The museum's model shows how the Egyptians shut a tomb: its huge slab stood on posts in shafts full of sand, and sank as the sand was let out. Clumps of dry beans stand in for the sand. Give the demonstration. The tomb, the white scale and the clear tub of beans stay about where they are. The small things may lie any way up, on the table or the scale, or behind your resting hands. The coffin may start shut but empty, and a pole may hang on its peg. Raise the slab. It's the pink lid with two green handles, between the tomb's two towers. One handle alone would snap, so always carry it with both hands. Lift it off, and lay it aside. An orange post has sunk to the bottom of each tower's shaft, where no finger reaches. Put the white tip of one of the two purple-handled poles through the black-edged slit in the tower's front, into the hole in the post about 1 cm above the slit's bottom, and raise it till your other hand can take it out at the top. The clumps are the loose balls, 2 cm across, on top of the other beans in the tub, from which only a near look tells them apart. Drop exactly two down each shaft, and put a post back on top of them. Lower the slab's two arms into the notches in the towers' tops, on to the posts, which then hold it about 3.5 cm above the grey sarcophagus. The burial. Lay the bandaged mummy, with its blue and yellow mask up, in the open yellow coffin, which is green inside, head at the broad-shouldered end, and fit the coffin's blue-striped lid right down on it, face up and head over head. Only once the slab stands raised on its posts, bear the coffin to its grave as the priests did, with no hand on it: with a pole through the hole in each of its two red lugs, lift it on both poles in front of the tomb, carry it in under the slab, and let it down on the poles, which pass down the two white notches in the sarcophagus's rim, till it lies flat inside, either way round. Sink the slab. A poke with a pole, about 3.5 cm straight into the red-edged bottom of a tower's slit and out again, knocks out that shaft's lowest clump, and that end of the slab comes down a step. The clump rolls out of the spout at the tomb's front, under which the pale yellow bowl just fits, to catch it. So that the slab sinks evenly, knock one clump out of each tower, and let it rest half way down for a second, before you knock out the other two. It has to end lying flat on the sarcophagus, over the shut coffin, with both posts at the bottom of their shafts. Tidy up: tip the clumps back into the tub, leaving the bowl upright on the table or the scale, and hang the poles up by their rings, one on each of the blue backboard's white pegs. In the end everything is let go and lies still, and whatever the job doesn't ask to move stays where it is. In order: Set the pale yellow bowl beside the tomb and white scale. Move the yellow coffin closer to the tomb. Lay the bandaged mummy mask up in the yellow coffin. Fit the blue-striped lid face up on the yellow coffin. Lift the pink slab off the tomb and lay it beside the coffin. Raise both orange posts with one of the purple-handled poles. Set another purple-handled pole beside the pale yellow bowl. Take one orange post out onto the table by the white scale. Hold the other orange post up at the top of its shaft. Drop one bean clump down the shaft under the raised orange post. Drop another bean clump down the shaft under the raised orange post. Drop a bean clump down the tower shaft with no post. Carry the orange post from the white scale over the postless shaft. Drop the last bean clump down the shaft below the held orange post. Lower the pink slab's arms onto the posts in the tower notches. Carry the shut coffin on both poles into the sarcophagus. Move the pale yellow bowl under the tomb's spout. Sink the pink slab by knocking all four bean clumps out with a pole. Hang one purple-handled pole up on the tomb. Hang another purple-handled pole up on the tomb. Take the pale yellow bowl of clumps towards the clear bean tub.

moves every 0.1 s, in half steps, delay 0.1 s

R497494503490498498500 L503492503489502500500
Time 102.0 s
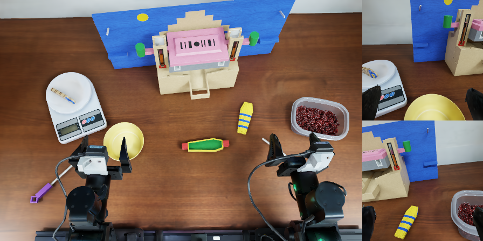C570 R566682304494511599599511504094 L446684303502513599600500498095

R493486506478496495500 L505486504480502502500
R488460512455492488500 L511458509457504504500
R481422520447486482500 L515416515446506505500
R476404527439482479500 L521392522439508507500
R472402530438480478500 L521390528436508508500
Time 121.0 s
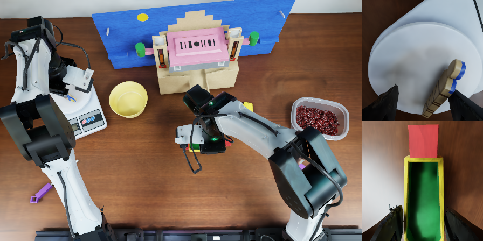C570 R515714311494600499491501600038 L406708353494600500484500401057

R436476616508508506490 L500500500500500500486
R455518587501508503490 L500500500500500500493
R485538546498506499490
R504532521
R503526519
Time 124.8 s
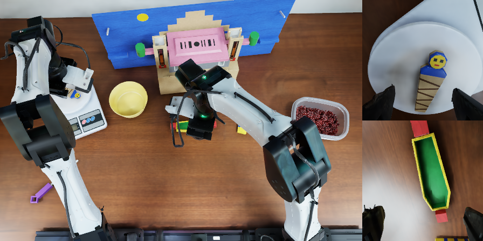C570 R512707320495600500526501597076 L406708353494600500484500401064

R580462479506616500500
R583466494507616499500
R585466503509616499500
R584466518510616498500
R585466525510616498500
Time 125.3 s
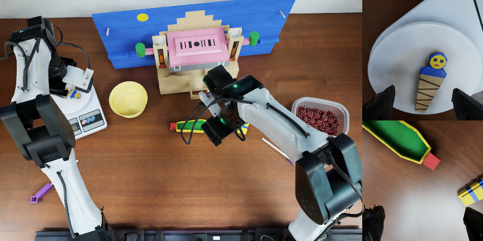C570 R530705315498600502587501549076 L406708353494600500484500401064

R582468537510614498500
R583470541509614495500
R566484539509594495500
R547498537510572496500
R527508529509544495500
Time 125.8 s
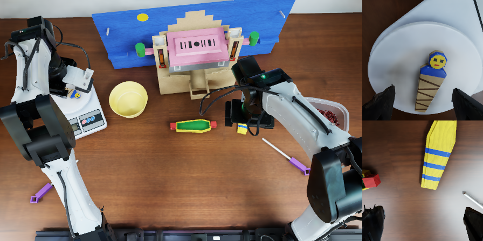C570 R542704320501600503600499491076 L406708353494600500484500401064

R516518520506524496500
R512514507502512494500
R513506501502506494500
R512500503502504494500
R512498503502502494500
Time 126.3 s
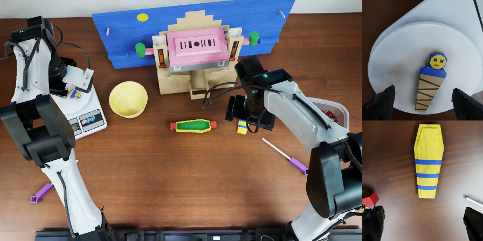C570 R543706323501600505597500477076 L406708353494600500484500401064

R512498503502502494500
R512498503502502494500
R510498502502500494500
R507498503
R504498502
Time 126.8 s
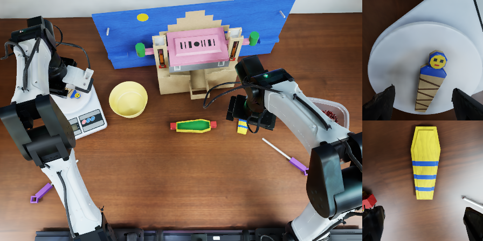C570 R544707323503600505597498476076 L406708353494600500484500401064

hold
hold
hold
hold
R500510500 L502504501
R499522502 L502506501
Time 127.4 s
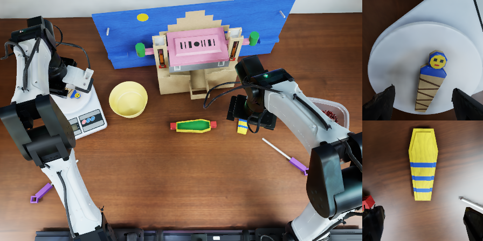C570 R544707323504600506597497476076 L406709353494600501484500401064

R501548503500502500500 L502512501
R502568501 L504516502
R504574495 L504518502
R505564493 L506520500
R503542497 L506520500
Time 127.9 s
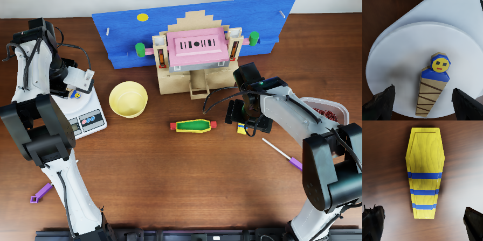C570 R544718324504600507597498476076 L406711353494600501484500401064

R503528499 L506518500
R503518499 L506512500
R501512498 L506510500
R501508498 L506510500
R501508498 L506510500
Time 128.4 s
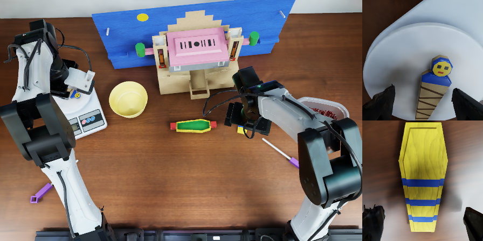C570 R545721324504600506597498476076 L406712353494600501484500401064

R501508498 L506510500
R501508498 L504510500
R501506498 L503508499
L503508499
L503508499
L503508499
L503508499
L503506499
L502506501
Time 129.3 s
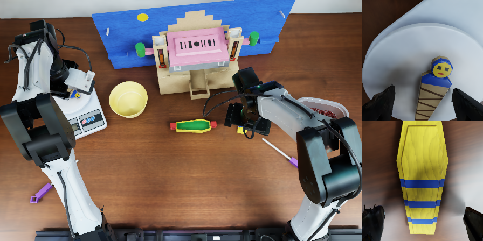C570 R545721324504600506597497476076 L406712353494600501485500401064

L502502501
hold
hold
hold
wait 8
R500500500500500500460 L499498502500500500460
